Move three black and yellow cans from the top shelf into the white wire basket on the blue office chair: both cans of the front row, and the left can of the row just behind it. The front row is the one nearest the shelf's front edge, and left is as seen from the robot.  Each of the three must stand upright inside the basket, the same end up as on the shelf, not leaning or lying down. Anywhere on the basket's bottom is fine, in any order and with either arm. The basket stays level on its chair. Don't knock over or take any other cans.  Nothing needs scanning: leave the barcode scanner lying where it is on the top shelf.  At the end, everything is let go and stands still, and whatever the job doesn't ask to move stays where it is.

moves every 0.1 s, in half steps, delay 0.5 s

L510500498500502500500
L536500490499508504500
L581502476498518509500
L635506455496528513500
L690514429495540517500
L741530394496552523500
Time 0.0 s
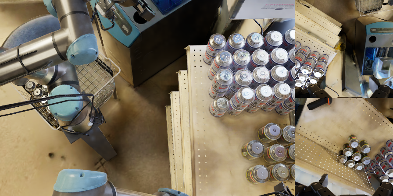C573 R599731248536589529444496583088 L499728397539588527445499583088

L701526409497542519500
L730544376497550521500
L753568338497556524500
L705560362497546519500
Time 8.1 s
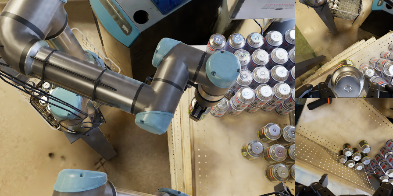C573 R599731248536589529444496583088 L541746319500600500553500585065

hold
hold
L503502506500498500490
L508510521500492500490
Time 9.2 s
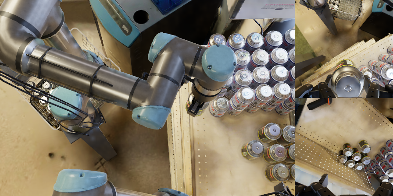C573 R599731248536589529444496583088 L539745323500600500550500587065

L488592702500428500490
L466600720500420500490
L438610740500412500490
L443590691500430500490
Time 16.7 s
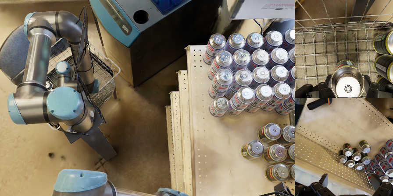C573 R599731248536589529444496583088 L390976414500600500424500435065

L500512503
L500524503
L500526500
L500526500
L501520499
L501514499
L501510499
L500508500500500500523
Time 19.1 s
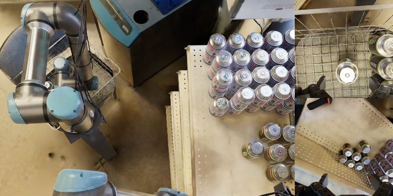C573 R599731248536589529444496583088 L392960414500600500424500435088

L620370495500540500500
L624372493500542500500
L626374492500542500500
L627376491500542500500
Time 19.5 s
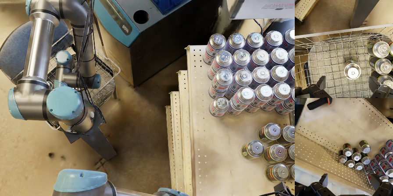C573 R599731248536589529444496583088 L400941414500600500419500441088

L625376489500542500500
L627376485500542500500
L625376481500544500500
L625376475500544500500
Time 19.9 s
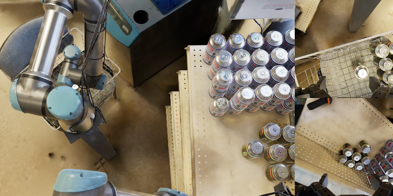C573 R599731248536589529444496583088 L415925413500600500411500454088

L623376471500544500500
L621378464500542500500
L620378460500542500500
L619378454500542500500
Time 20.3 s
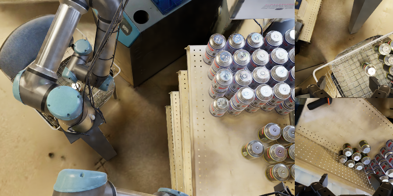C573 R599731248536589529444496583088 L430911412500600500404500471088

L618380450500542500500
L616380443500542500500
L614382439500542500500
L611384430500542500500
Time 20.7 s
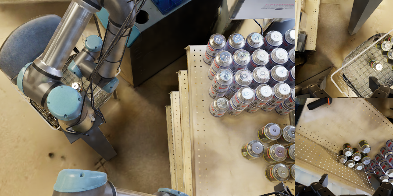C573 R599731248536589529444496583088 L445896409500600500401500489088

L609384426500542500500
L606386418500542500500
L605388414500544500500
L601390408500544500500
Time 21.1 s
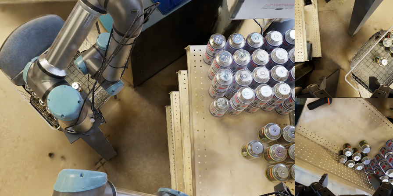C573 R599731248536589529444496583088 L461880403500600500400500509088

L600392404500544500500
L598394400500542500500
L597396399500542500500
L599396398500542500500
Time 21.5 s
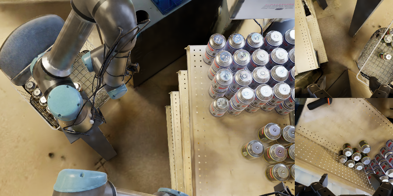C573 R599731248536589529444496583088 L473868396500600500403500524088

L599396398500542500500
L601396400500542500500
L601396400500542500500
L602398398500542500500
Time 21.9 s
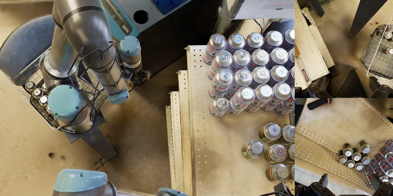C573 R599731248536589529444496583088 L487853383500600500410500543088

L602398398500542500500
L602398398500544500500
L602398398500544500500
L602400398500544500500
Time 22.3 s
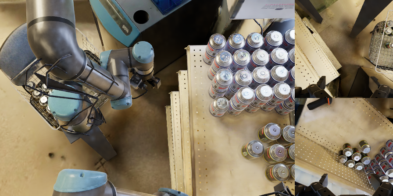C573 R599731248536589529444496583088 L500841371500600500419500558088

L604400397500542500500
L604400397500542500500
L605400398500542500500
L605402398500542500500
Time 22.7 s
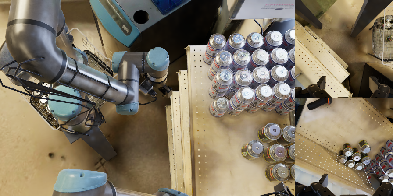C573 R599731248536589529444496583088 L512829359500600500431500572088

L605402398500542500500
L605404398500544500500
L606404397500544500500
L606404397500544500500
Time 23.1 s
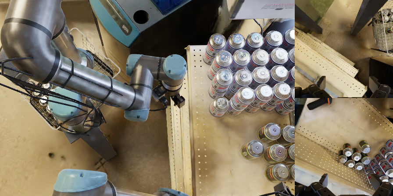C573 R599731248536589529444496583088 L523819349500600500443500582088

L606406397500542500500
L605406398500542500500
L605406398500542500500
L605406398500542500500
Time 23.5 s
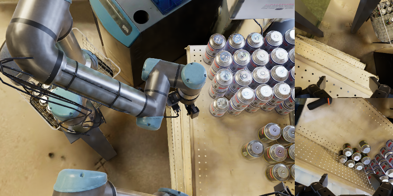C573 R599731248536589529444496583088 L538805335500600500460500592088

L605406398500544500500
L605406398500544500500
L605406398501544501500
L600410404501540501500
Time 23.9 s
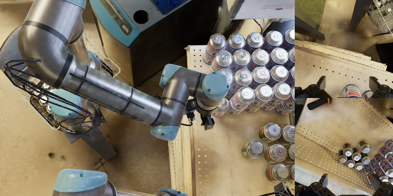C573 R599731248536589529444496583088 L551794323500600500477500597088

L594416410501536501500
L577432427500528500500
L562444440500524500500
L540464458500516500500
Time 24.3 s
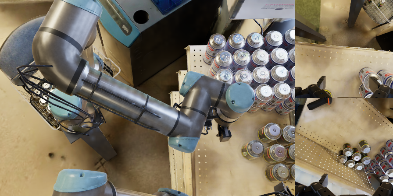C573 R599731248536589529444496583088 L563784312500600500493500600088

L523478475500510500500
L512488487
L504494493
L501496496
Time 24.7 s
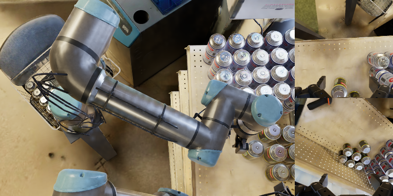C573 R599731248536589529444496583088 L574774301500600500508500600088

hold
hold
L531536493
L595620484
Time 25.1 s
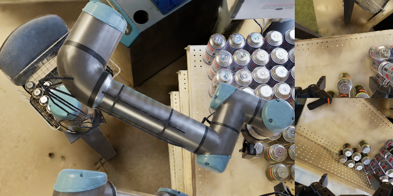C573 R599731248536589529444496583088 L578771298500600500513500599088

L655708481
L641692484
L631694489
L586636494
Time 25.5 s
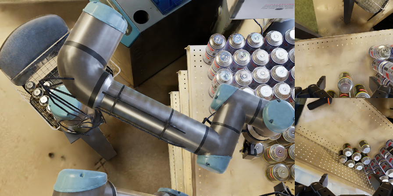C573 R599731248536589529444496583088 L578771297500600500514500599088

L554588497
L528548499
L513524501
L504508501
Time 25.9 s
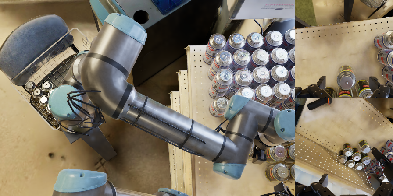C573 R599731248536589529444496583088 L594791295500600500514500599088

hold
L497494500
L496492502
L496492502
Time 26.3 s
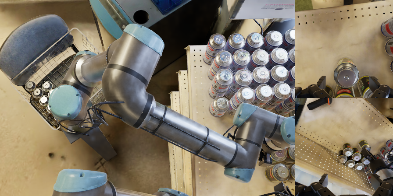C573 R599731248536589529444496583088 L601802294500600500514500599088

L496492502
L496492502
L494492500
L494492500
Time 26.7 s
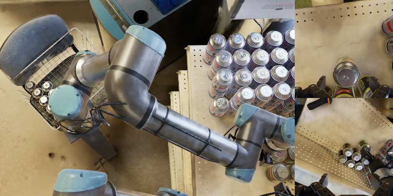C573 R599731248536589529444496583088 L601803294500600500514500599088

L497492500
L497496500
L497496500
L497496500
L497496500
L497496500
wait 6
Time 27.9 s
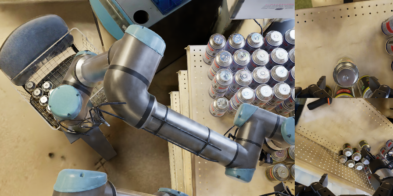C573 R599731248536589529444496583088 L601802295500600500514500599088

L501514499
L500526497
L500536497
L500546497
L500552497
L500554497
L501554499
L500548500
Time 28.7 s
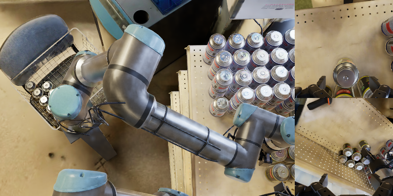C573 R599731248536589529444496583088 L601803295500600500514500599088

L500538500
L500532500
L500524500500500500462
L500518500500500500462
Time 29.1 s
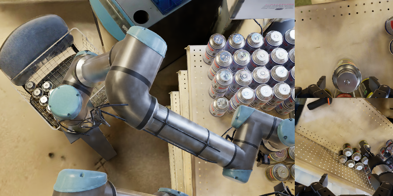C573 R599731248536589529444496583088 L601809294500600500514500599088

L500514500500500500462
L500510500
L501508499500500500474
L501506499500500500484
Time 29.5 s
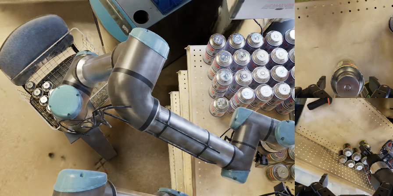C573 R599731248536589529444496583088 L601812294500600500514500599088

L500488500500500500484
L500470500501500501484
L499432501
L499396501
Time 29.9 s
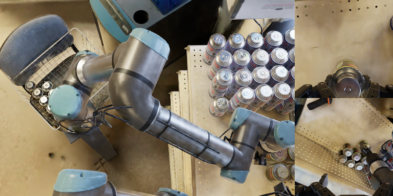C573 R599731248536589529444496583088 L601814294501600500514500599066

L478374510
L456366519
L425374532
L403384542
L386396548
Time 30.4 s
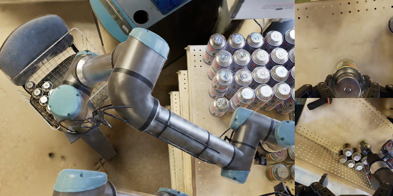C573 R599731248536589529444496583088 L600811294500600500514500599066

L377402553
L373404555
L370406555
L370408555
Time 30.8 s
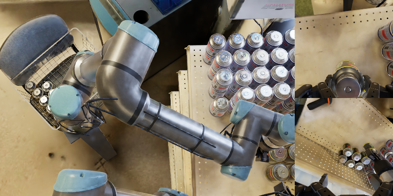C573 R599731248536589529444496583088 L596796296500600501514499599066

L370408555
L370408555
L370408555
L370408555
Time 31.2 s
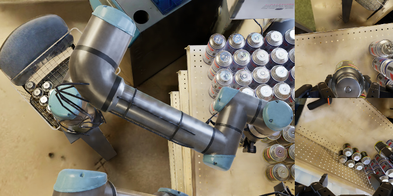C573 R599731248536589529444496583088 L579782303500600501514499599066

L370410555
L380416553
L389424548
L409438539
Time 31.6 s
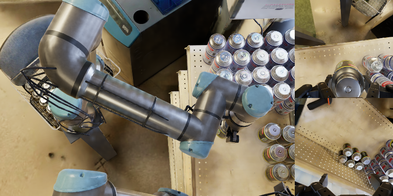C573 R599731248536589529444496583088 L563770310500600501514499599066

L427450531
L452466521
L470478513
L485488508
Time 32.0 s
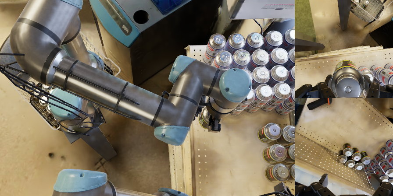C573 R599731248536589529444496583088 L550761315500600501514499599066

L493494505
hold
hold
hold
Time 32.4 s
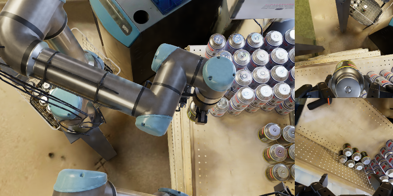C573 R599731248536589529444496583088 L540754320500600501514499599066

hold
L503502506500498500490
L505508521500492500490
L512518546499484499490
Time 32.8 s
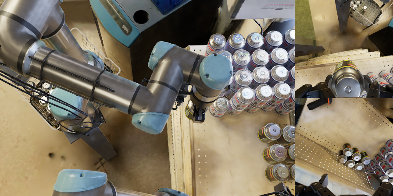C573 R599731248536589529444496583088 L539753320500600501514499599066

L517532577499474499490
L522548614500464500490
L519562649500452500490
L514576685499442501490
L503588718500432500490
L485598747500422500490
L481578698500438500490
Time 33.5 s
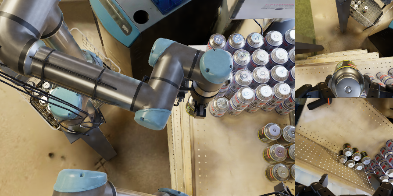C573 R599731248536589529444496583088 L540755325500600500508500600066

L460584715500432500490
L433592733500426500490
L441576689500440500490
L412588714500430500490
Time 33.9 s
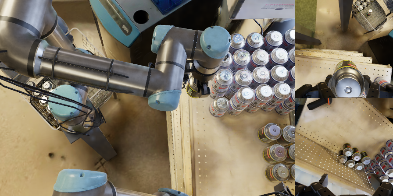C573 R599731248536589529444496583088 L542765350500600500481500598066

L378598732500422500490
L395580685500436500490
L358592706500426500490
L320600712500418500490
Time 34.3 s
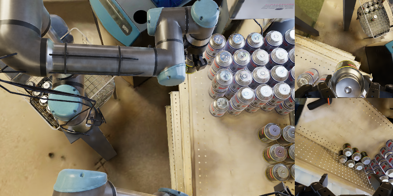C573 R599731248536589529444496583088 L538774373500600500457500590066

L349582668500432500490
L310592676500424500490
L355568622500444500490
L311580632500432500490
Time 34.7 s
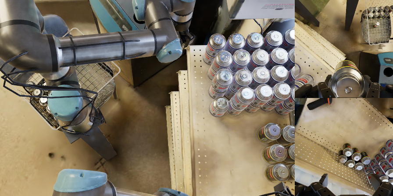C573 R599731248536589529444496583088 L524785401500600501430500572066

L270590632500422500490
L307576604499436499490
L271584598499426499490
L245590583499422499490
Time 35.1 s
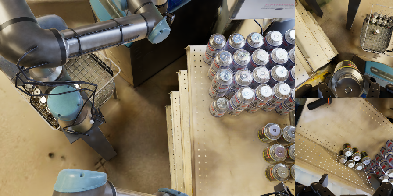C573 R599731248536589529444496583088 L504796424500600501412500547066

L294572559500436500490
L267576546500430500490
L255578527500426500490
L303562516500442500490
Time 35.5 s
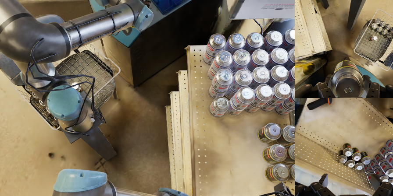C573 R599731248536589529444496583088 L483804437500600501403500524066

L289566501500438500490
L285566484500436500490
L277568469500434500490
L283566458500434500490
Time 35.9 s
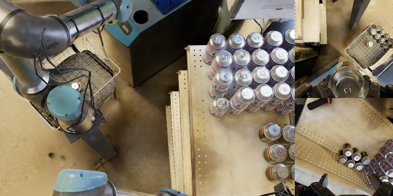C573 R599731248536589529444496583088 L452814446500600500400500491066

L301560450500438500490
L330552447500446500490
L366542452500456500490
L405530463499470499490
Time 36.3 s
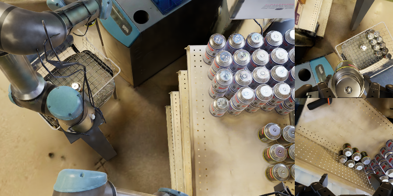C573 R599731248536589529444496583088 L426822446500600501406500465066

L439520475499480499490
L467512486499490499490
L485506492
L493504496
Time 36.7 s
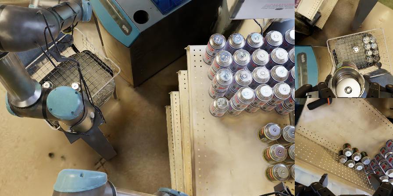C573 R599731248536589529444496583088 L403829440500600501418500443066

L499502499
hold
hold
hold
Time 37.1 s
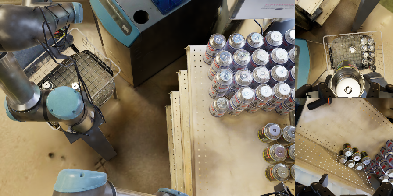C573 R599731248536589529444496583088 L396831437500600500422500437066

L500506503
L496514513
L493530529
L487548550
L482572570
L478598585
L470626596
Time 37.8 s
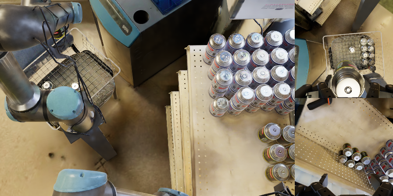C573 R599731248536589529444496583088 L395831437500600500423500436066

L464656602
L457688604
L453718597
L448746585
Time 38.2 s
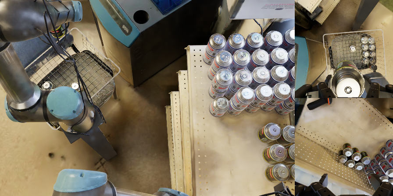C573 R599731248536589529444496583088 L394837442500600500423500436066

L458696559
L456714543
L455734526
L451768510
